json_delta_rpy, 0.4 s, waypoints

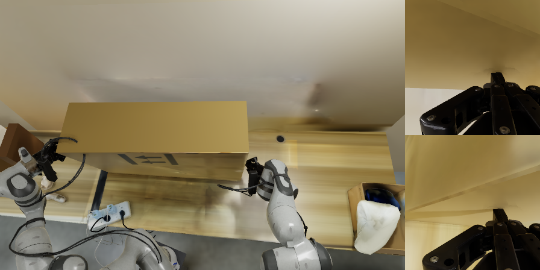R 597 71 184, 42 76 -49, 56 21 80, 0. L 306 825 461, 90 -30 -31, -35 -9 -93, 0. Camera 22 -5 1626, 40 21 -89, 37 -93 -6

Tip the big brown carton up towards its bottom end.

{"right": {"position": {"x": -4.7, "y": 2.5, "z": 1.1}, "rotation": {"roll": 0.6, "pitch": 0.5, "yaw": 1.3}, "grip": 0.01}, "left": {"position": {"x": -0.6, "y": -2.0, "z": 1.4}, "rotation": {"roll": 0.0, "pitch": 0.0, "yaw": -1.9}}}
